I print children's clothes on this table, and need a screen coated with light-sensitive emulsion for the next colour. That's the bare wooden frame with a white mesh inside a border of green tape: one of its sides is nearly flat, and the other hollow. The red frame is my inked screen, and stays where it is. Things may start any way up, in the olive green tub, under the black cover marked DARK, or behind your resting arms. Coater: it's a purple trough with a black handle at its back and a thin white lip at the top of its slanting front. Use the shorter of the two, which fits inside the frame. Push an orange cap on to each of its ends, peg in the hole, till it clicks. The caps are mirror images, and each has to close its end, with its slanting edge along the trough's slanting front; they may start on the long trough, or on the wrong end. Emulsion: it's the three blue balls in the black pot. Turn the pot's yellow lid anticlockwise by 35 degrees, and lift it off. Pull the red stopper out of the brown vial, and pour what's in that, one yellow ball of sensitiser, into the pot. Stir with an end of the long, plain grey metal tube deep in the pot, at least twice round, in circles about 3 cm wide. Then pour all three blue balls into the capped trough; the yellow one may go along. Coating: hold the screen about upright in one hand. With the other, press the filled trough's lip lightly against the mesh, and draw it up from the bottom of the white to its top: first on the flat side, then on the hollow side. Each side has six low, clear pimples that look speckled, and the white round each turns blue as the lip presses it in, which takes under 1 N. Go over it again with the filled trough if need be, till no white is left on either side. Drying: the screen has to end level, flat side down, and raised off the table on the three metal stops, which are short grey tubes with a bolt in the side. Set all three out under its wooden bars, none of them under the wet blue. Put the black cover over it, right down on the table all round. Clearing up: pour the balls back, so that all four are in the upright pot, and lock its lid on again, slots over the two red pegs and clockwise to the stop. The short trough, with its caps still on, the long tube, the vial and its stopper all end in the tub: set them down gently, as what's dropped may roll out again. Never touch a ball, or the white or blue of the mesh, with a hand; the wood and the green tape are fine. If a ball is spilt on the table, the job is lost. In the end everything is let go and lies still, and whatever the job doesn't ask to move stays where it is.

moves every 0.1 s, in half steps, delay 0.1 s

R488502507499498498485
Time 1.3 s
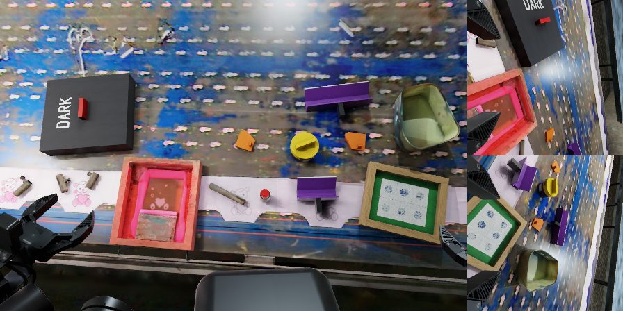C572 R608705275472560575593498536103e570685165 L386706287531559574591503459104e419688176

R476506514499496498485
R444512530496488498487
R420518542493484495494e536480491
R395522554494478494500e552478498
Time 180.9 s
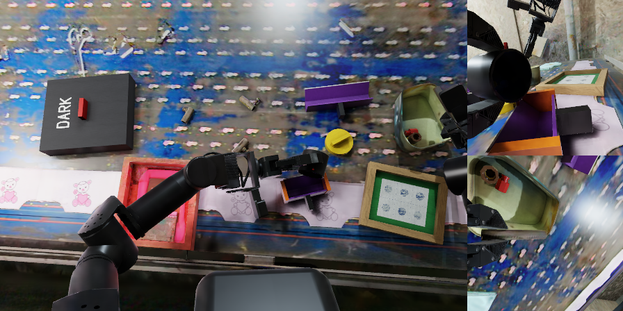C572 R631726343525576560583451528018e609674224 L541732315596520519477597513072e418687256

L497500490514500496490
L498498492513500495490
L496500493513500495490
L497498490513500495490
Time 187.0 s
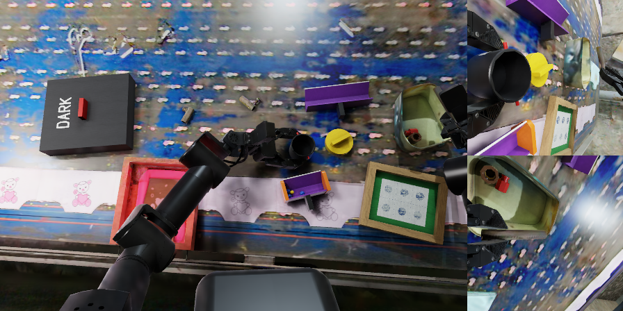C572 R631726343525576560583451527018e609674224 L535752329589546506507499400072e437690257

L497504502
hold
hold
hold
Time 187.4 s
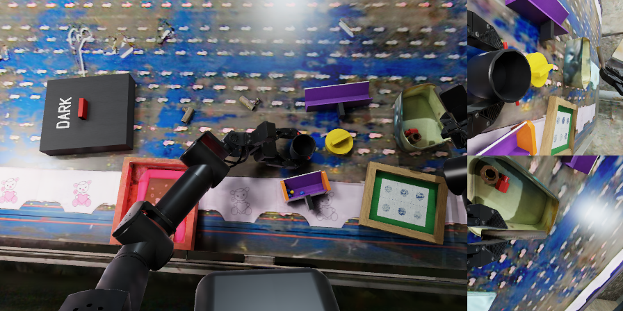C572 R631726343525576560583451527018e609674224 L535753329588546506507500400072e437689258

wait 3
L500498500500500500526
L500500500500500500526
L500500500500500500524
L499500498500500500512
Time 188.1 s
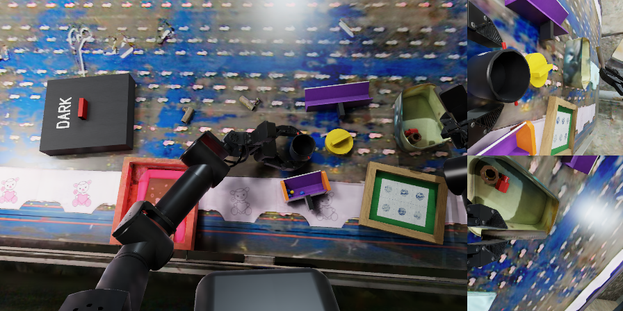C572 R631726343525576560583451527018e609674224 L535752329588546506507500400090e437689258

L500500500
hold
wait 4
R500512500 L495496499
R503524501 L490490499
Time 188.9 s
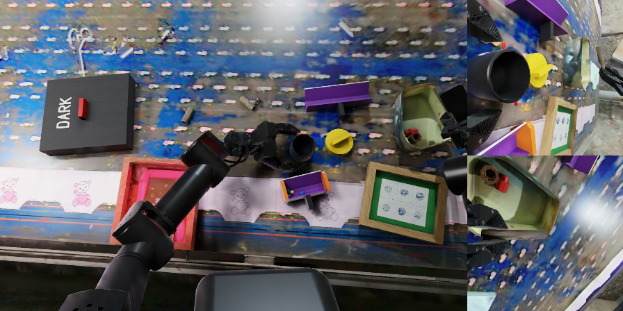C572 R631726343525576560583451527018e609674224 L535752330588546506507500400098e436689258

R503546498 L477480497
R503560498 L467472496
R500570496 L454462497
R500570496 L447458496498496501500
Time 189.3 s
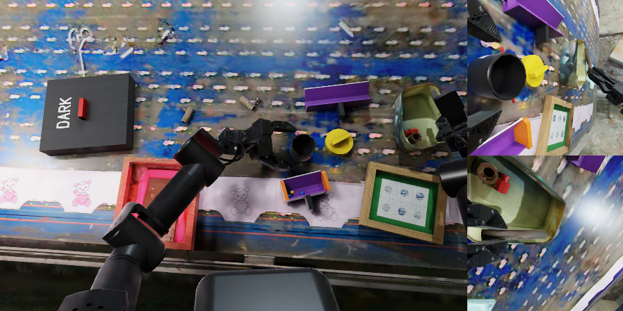C572 R631735344525575560582450527018e607677224 L531746329589546506506500400098e430689256

R500556496 L426458496495490499500
R500544496 L410460497492488498500e415494469
R502524499 L386466499488482500500e409490458
R499516498 L375466501488480500500
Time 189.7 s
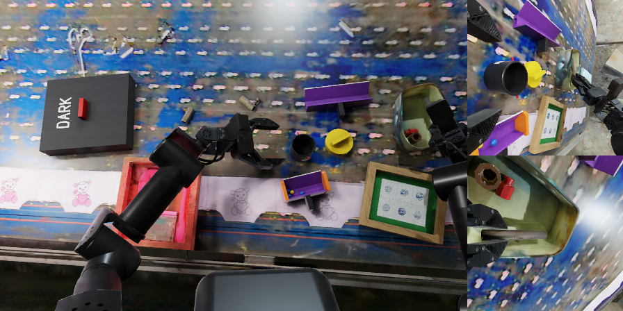C572 R632745343525576560583451527018e604679224 L517737329589545510513495401098e415689251

R500504500 L372468498487478498500
R498502501 L372470498486476499500
L371470496486476499500
L372470498486478499500
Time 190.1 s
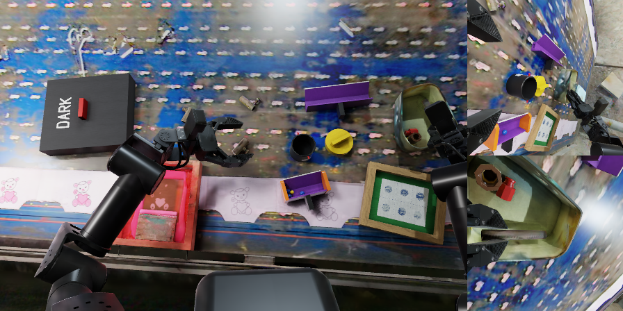C572 R631746343525576560583451527018e604680224 L492728330588544519528485405098e399685241

L371470496485478502500e446476446
L372468498487478501500e453474446
L389470495487480498500
L398480495488482500500
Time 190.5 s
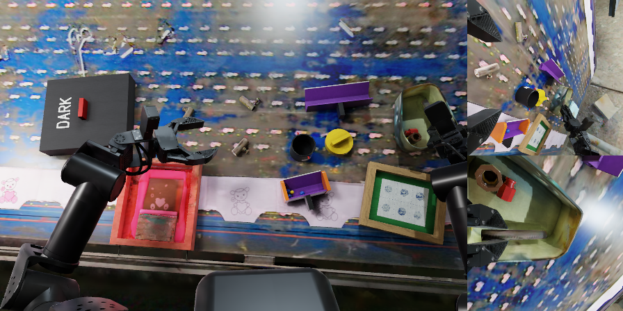C572 R631747343525576560583451528018e604680224 L467720331585544529542475413098e388680232

L428486495491488501500
L451494496494492501500
L479498496
L493504495
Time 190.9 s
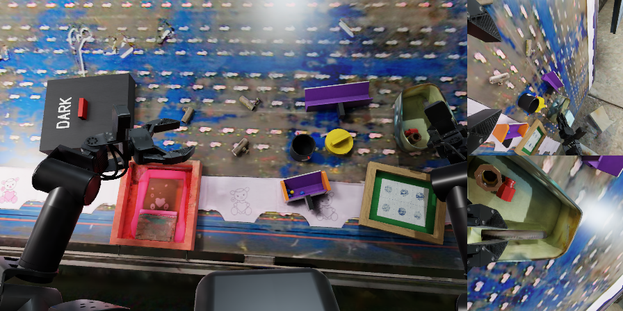C572 R631746343525576560583451527018e604680224 L454716331583545533549471418098e382675227

L500504496
L500504496
L500502496
L501502497
hold
L501504497
L501502497
L501502497
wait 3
R500500500500500500514
R500500500500500500511
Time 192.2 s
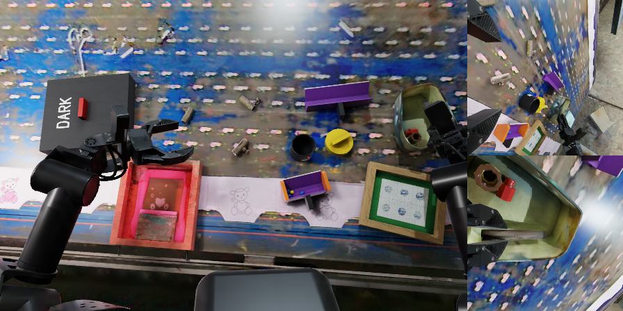C572 R631746343525576560583451527018e604680224 L454716330583546533549471418098e382675227

R500500500500500500509
hold
hold
hold
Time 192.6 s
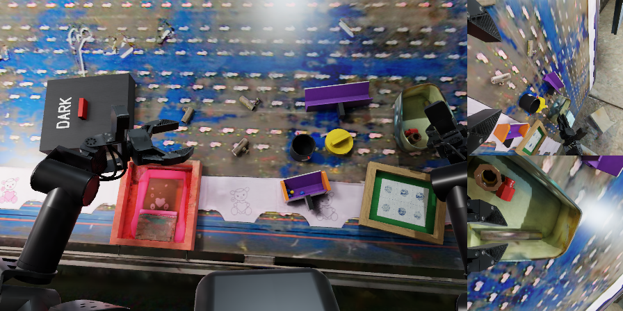C572 R631746343525576560583451527027e604680224 L454717330582546533549471418098e382675227

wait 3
R498494497
R499488494
R495472487
R495460480
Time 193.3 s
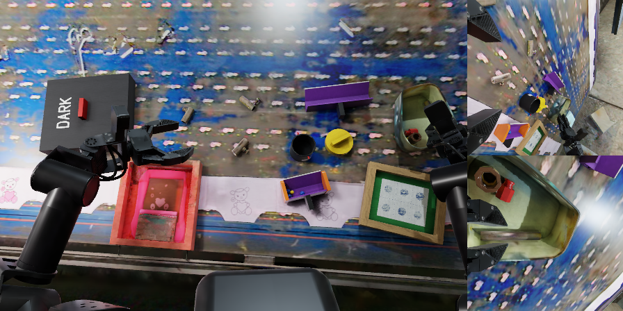C572 R631745343525576560583451527027e604679223 L454717330582546533549471418098e382675227

R489450474497496499500
R486448469494492501500
R479456459485478502500
R471466450478468501500
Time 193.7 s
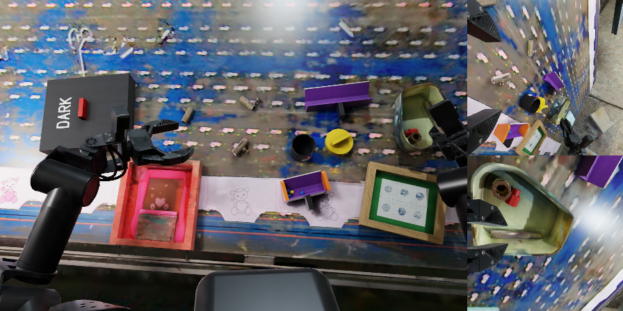C572 R627735337521579558582453534027e609674219 L454717330582546533549471418098e382675227

R467478438469454502500
R456488433462444506500
R463490429459444505500
R463492429458444503500
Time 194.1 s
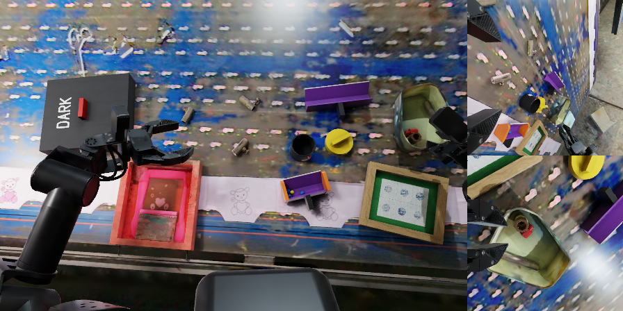C572 R618731325499591541565469569027e620659216 L454717330582546533549471418098e382675227

R466494437463448503500
R465498444465450504500
R473510458474462503500
R480520474483474503500
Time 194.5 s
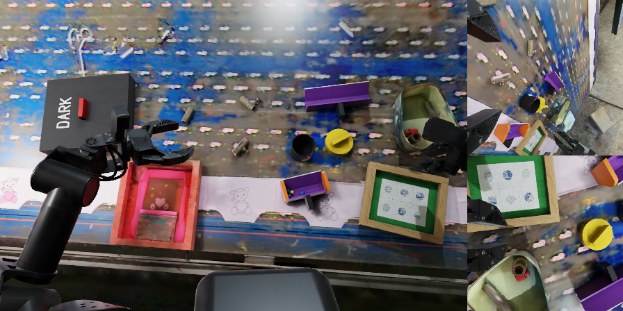C572 R609731311485598512535494594027e623650220 L454717330582546533549471418098e382675227

R485526486489486502500
R491524496496496500500
R496512500
R500504500
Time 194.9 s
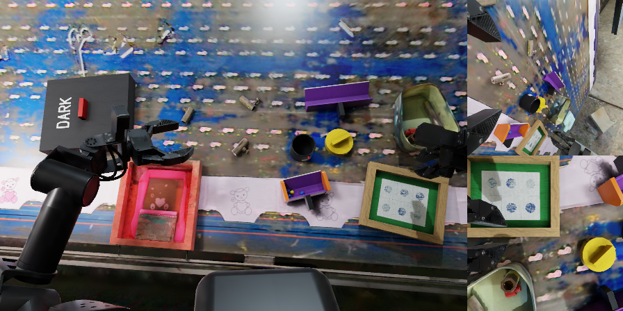C572 R607736309484599504526500596027e622653222 L454717330582546533549471418098e382675227

hold
hold
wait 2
R498514497499500503510
R496528493499500503510
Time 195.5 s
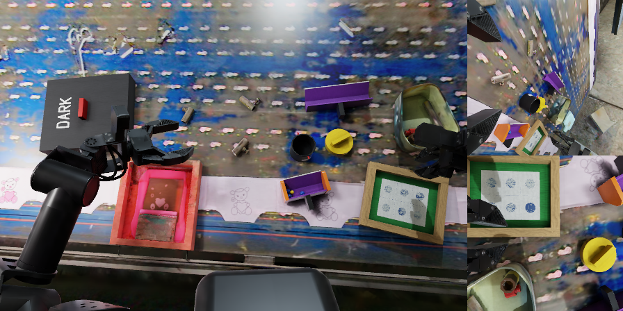C572 R607736309483599505526500597029e622654222 L454717330582546533549471418098e382675227

R495550491498502501508
R492568491
R491568492
R492560493
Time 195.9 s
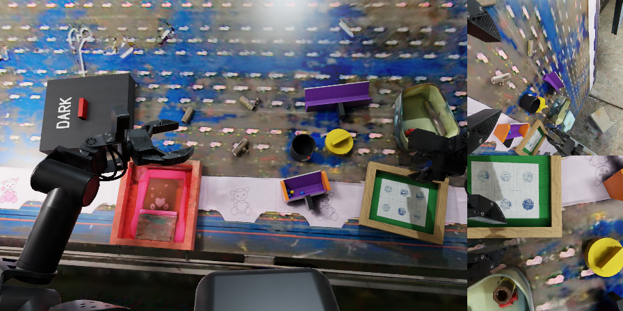C572 R606746308483598505527500596037e620658223 L454717330582546533549471418098e382675227

R495540496
R496524498
R500510500
R498504501
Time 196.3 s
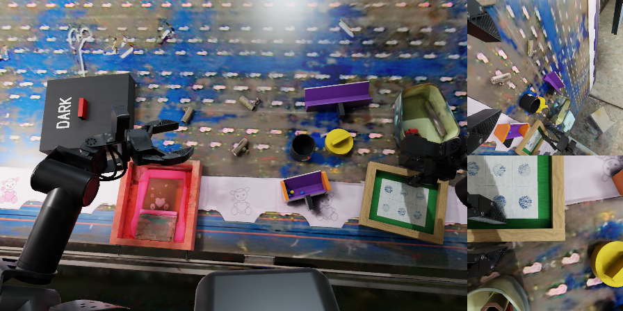C572 R605753308483598504527501596038e618661224 L454717330582546533549471418098e382675227

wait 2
R499504498
R499504498
R499504498
R499504498
R499504498
R499504498
R499504498
R499504498
R499504498
R499502498500500500461
R498502497500500500461
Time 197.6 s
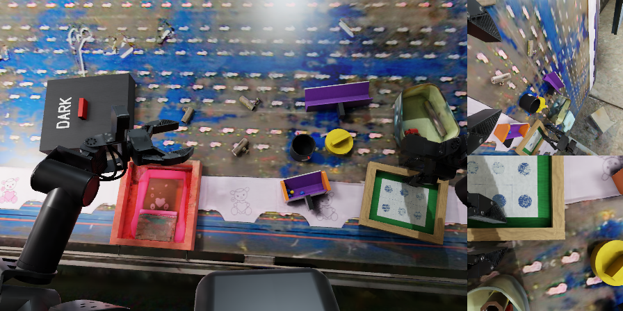C572 R605753308483598504527501596035e618661224 L454717330582546533549471418098e382675227

R500504500500500500469
R501506497500500500480
R501506497500500500480
R501506497500500500480
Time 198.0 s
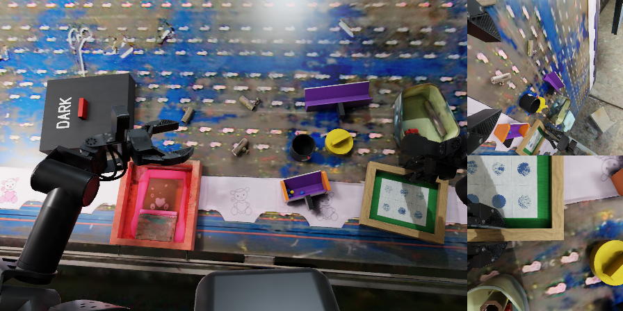C572 R605752308482598504527501596020e618661224 L454717330582546533549471418098e382675227

R501506497
R501506497
R501506497
R501506497
R501506497
R501506497
R501506497
R501506497
R501506497
R501506497
R501506497
R501506497
R501506497
R501498497 L505494493499496498460
R501492497 L511488487500494496460
R498474497 L525474472502490492460
R496458500 L535464461502484487477
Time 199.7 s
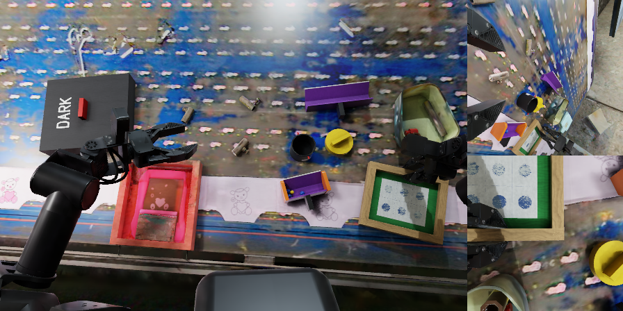C572 R605752308482598504527501596020e618661224 L456714329582544536552470420068e382675223

R484442512505500504490 L548456442503480485491
R470436520508502509490 L552452435502476483500
R451438526512502514490 L556448428502474480500
R436442533515502519490 L556448428502474480500
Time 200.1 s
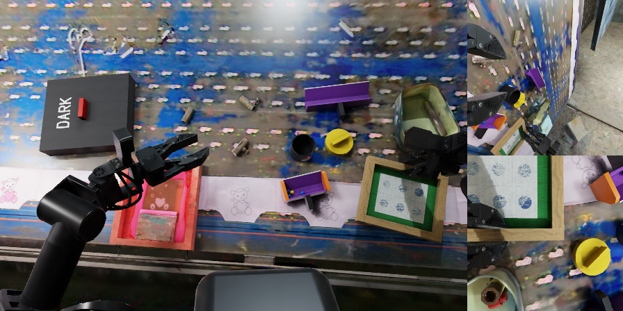C572 R600741310477597507528499596020e620657222 L465704319579534551561467428053e385679208

R425444534516502520490 L556450437502476480500
R427444538516504520490 L558454448501478481500e567524413
R422444536516502520490e488526495 L552466470501484486500e561526446
R422444536516502520490e484532496 L549478485500488488500
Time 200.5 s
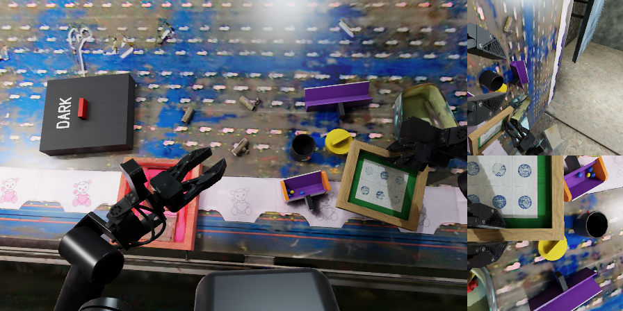C572 R585731317464591519531492595020e620658221 L476694309573524564567460438053e395683190

R417444536519502524490 L534490503500494493500
R420444537517504522490 L526494508
R422444536517504522490 L508498514
R418442538517502522490 L502498508
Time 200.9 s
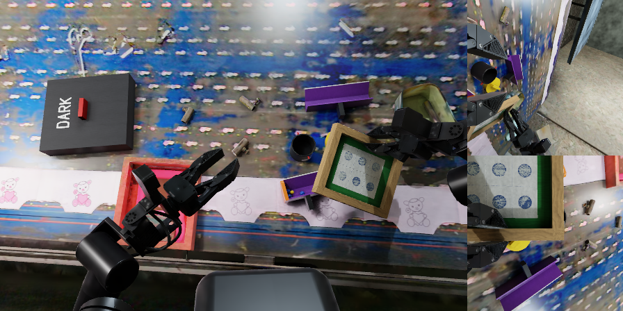C572 R569721325451582530535486593020e616665221 L482693308572521566568457440053e401687188

R422442536517502522490 L498500504
R418438538517502522490
R419436540517502522490
R419436540519502524490e459546517
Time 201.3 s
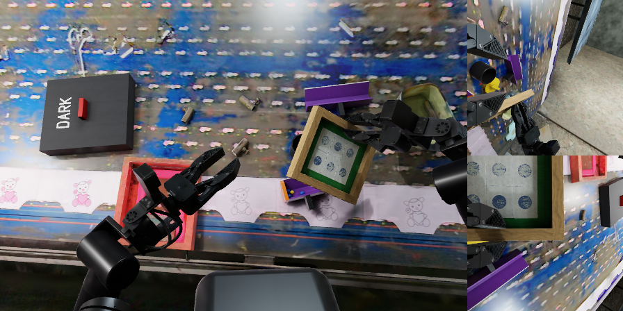C572 R553711332440570540539482590020e611672223 L483692309572521566568458440053e401687189

R421436539520504523490e454546517
R420436537517504522490
R420436537517502522490
R418436538520502523490
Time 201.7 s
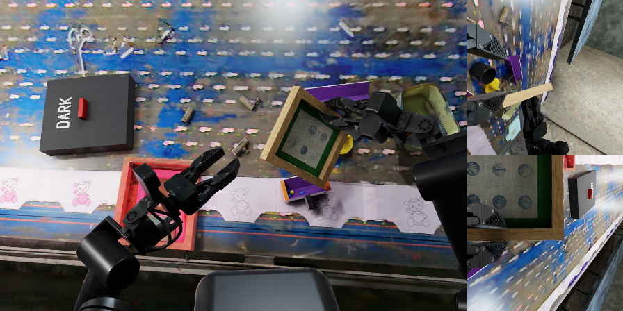C572 R537700340432554550545478586020e602680227 L482693309572521566568458440053e401687189

R417438536519502524490
R418438534517502522490
R427442533516502520490
R435448528515502519490
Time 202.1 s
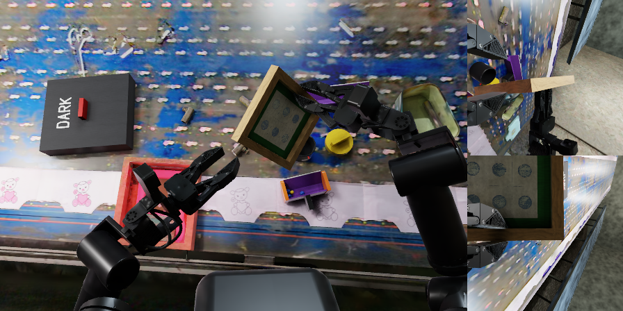C572 R521689348426537557551475582020e593686231 L482693309572521566568458440053e401687189

R456464521510500513490
R470474513507500508490
R488482507e482508506
R494488501e488506503
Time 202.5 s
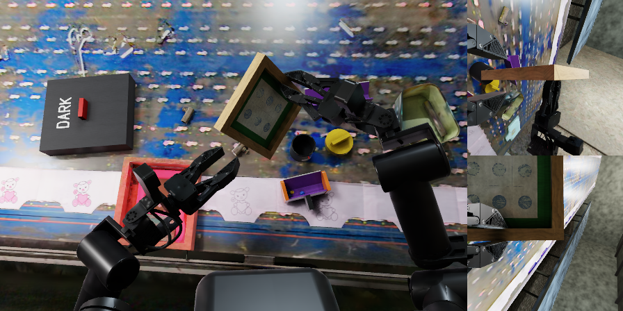C572 R513684351425528560554474580020e586689234 L482692309572521567568458440053e401687189

R499490498
R502492499
R502492499
R502492499
R502492499
R502492499
R499492498
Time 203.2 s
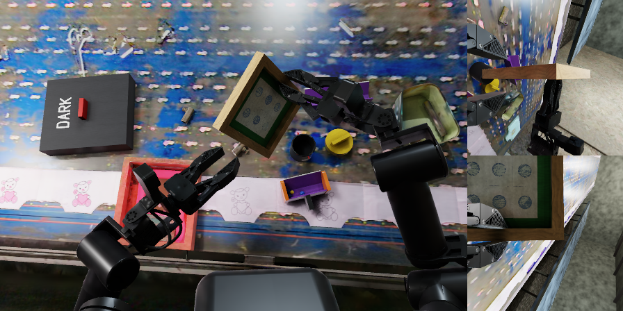C572 R513683352425527560554474580020e585690234 L482692309572521567568458440053e401687189

R499496498
hold
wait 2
L512508514
L523514528
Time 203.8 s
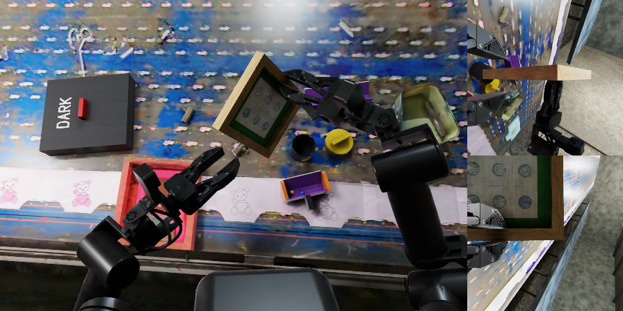C572 R513682351425527560554474580020e585690234 L483693309572521567568458440053e402688190

L540514541
L550514550
L541506539
L527498523
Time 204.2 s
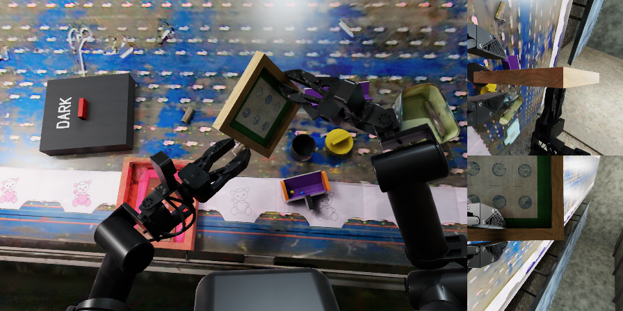C572 R513682352424527560554474580020e585690234 L490697317572521567568457440053e406693198

L511498512
L505500504
hold
hold
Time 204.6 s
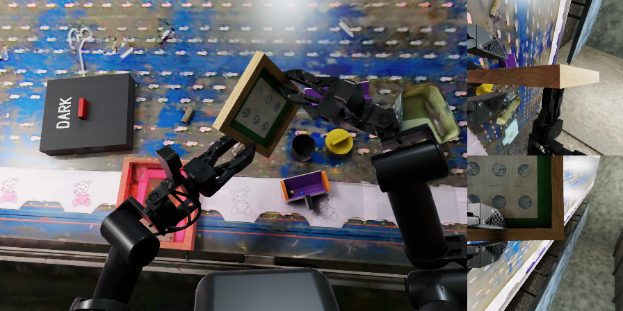C572 R513682351424527560554474580020e585690234 L492696319572521567568457440053e408694201

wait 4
L500500500500498500460
L500500500500498500460
L501500497499500498460
L501500497499500498475
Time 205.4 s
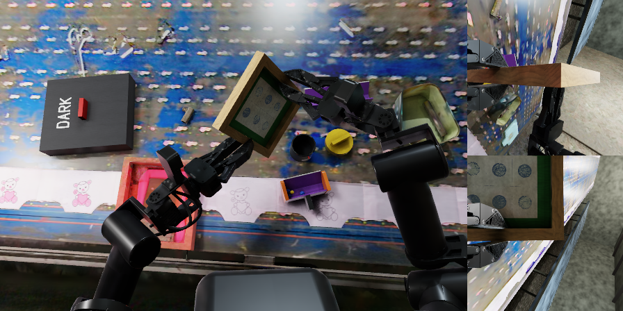C572 R513682352425527560554474580020e585690234 L492697319571521567568457441025e408695201

L499500498500500500477
L500500500500500500477
L500500500500500500477
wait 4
R500500500500500500516
R500500500500500500516
R500500500500500500514
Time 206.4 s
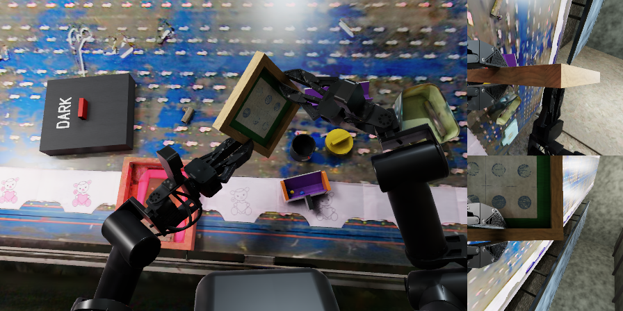C572 R513682351424526560554474580025e585690234 L492697319571521567568457441024e408695201

R501504502500500500507 L500492500
R501504502 L502492499
R504506502 L500494500
R503506501 L500494500
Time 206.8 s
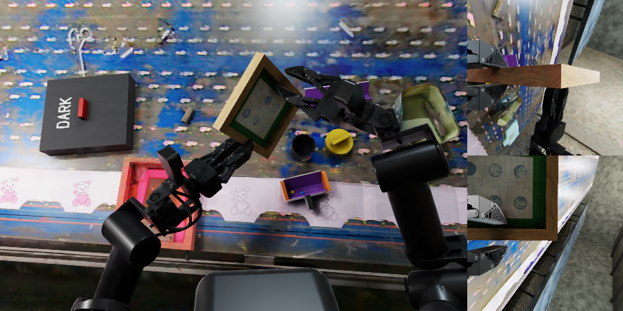C572 R513681351424526560554473580035e585690234 L492698319571522567568457441024e408695201

R503504501 L500494500
R501504502 L500494500
R501506502 L500494500
R507504496 L496496505
R514500492 L489500509
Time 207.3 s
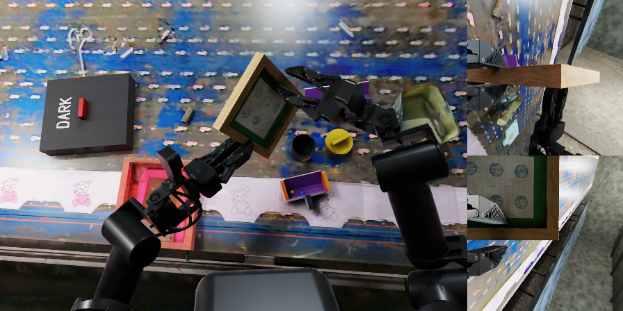C572 R513681351424526560554473580035e586690234 L492697319571521567568457441024e408695201

R527496479 L474504520501500497490
R540494470 L463506528
R549498460495504499500 L459494526495500487490
R551504452494506497500 L463478517491500477490
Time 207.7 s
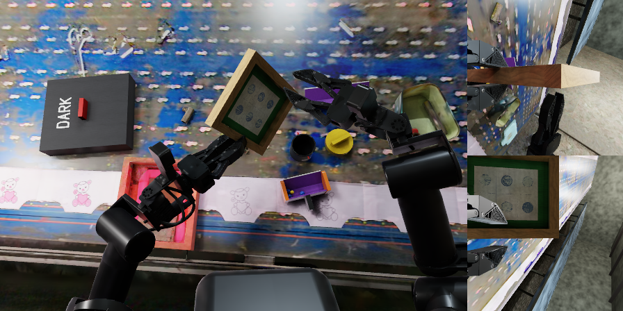C572 R518679347424526560554474580035e589689229 L487698322573519566566454441024e407694202

R542526436489514497500 L469462506487500466490
R535550424483522498500 L476452495484502456490
R522574406477528497500 L478456490482502453490
R518586399475532496500 L477464488482502453490
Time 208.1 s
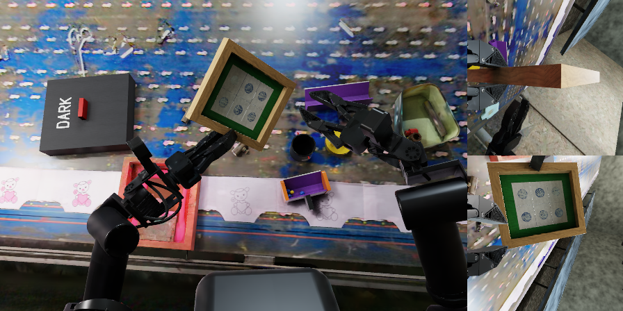C572 R527684334432532566563479575035e591691214 L482688322577505563549433445024e409695201

R511590392471534498500 L478474485480502449490
R514590392471534498500e448504375 L479482484480502449490
R511588392471534498500 L479492484478504450490
R510590390472534500500 L481496483479504448490
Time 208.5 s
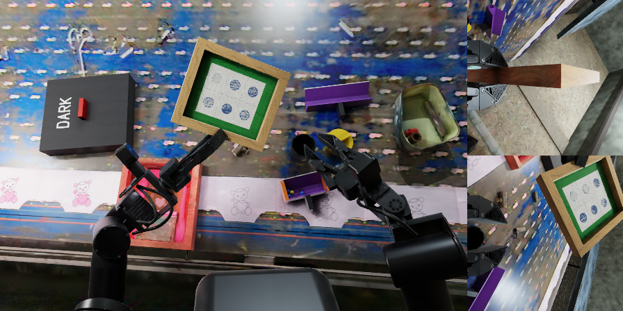C572 R531701315452546574580489559035e584692190 L478682319577484562519413455024e413696197

R507590388472534500500 L479502484478504446490
R508594387469534499500 L481504483478504446490e507496480
R504592391470532501500 L483504482478504446490e498494480
R505592398472532500500 L486508480479506448490
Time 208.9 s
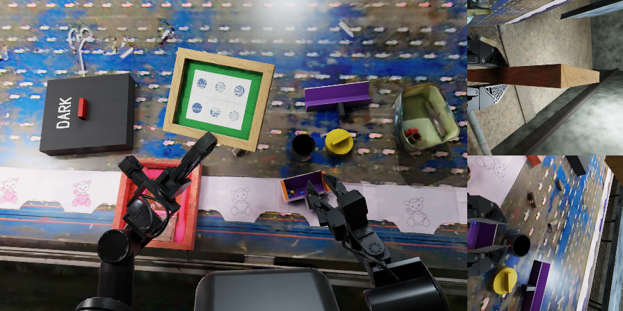C572 R535718295472560575593496537035e573686169 L473679316568464565482407468024e417696193

R500584424477524500500e468462445 L486508480479506448490
R495580447482516501500e484478472 L485504479478506446490
R500558479490508499500 L485502479480506445490e496492481
R496542493494504501500 L485502479480506445490e488490484
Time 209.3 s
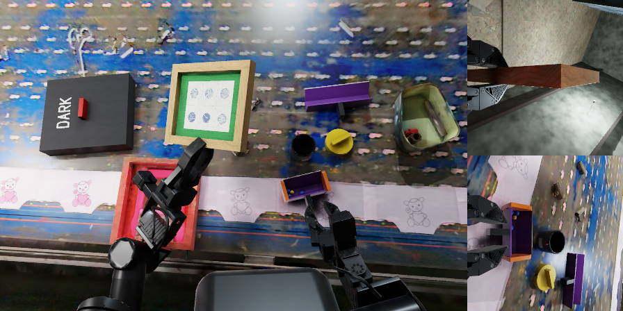C572 R535733282484570570597499523035e566680158 L469679313552450569446418482024e420696189

R497518502 L491508477480508449490
R497510499e524502509 L491508477479508448490
R499504498e531500510 L487510478481506447490e498492485
R504504500 L489514477481506447490e490492487
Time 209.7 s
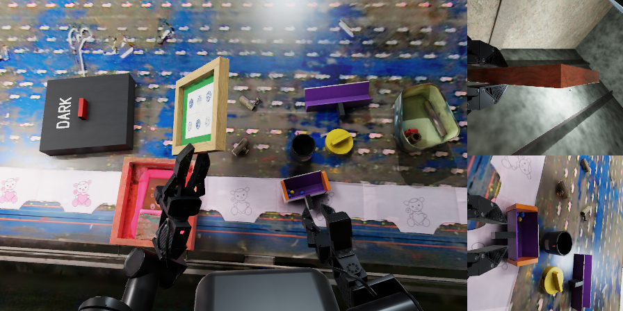C572 R534736282484570569598501521035e567680159 L464679310533443576417444494024e420694186

R503504501 L491522477481508447490
L493522476481508447490
R502504499e521500509 L492522479484506452490
Re524500509 L494520478486506455490e485494497
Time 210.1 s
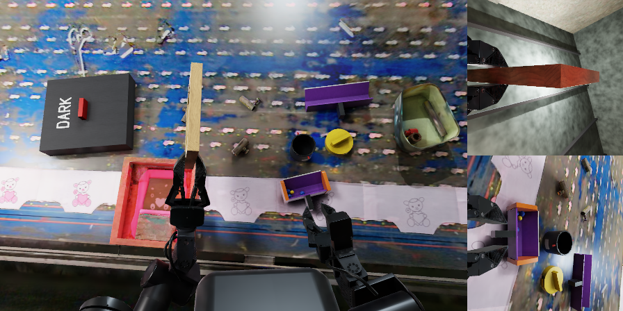C572 R534736282484570569598501521035e569680159 L460684306513446583402479502024e420693183

R505504501 L497512483491504468490e475494505
R503504501 L506504487494506482490
R502504499 L503494494499504491490
R503504498 L504492495
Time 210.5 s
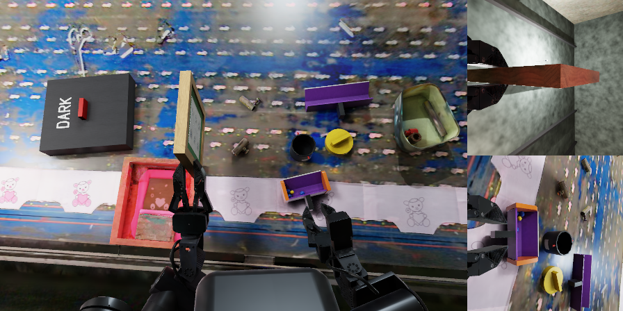C572 R535736282484570569598501521035e572680160 L458687304503451587400499504024e418692183

R502504499 L504492495
R502504499 L504492495
R502504499 L504494495
R502504499 L504494495
R502504499 L504494495
R502504499 L504494495
L504494495
L505496497
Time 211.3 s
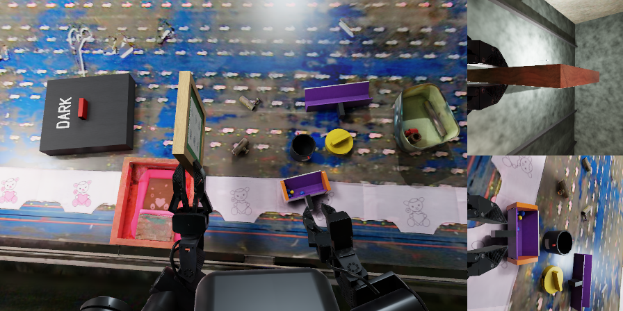C572 R535736282485571569598501521035e572680160 L458687304504451587400500504024e418692183

L503498498
hold
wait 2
R498512504500498500506
R495524507500498500506
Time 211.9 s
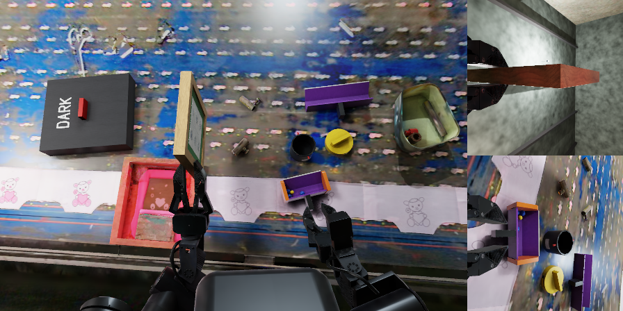C572 R535737282485571569598500521036e572681161 L459687304504450587400500505024e418692183

R491540517500500500505
R488552523
R489550525e509522532
R491542524e513520530
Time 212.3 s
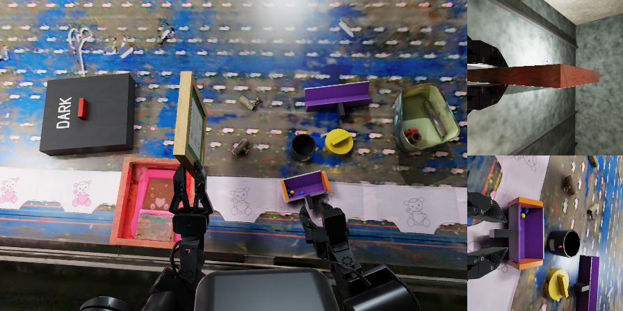C572 R534746286485571569598500521041e572684164 L459686304504450587400500505024e418692183

R494526517
R494514510
R496504505
R497500502
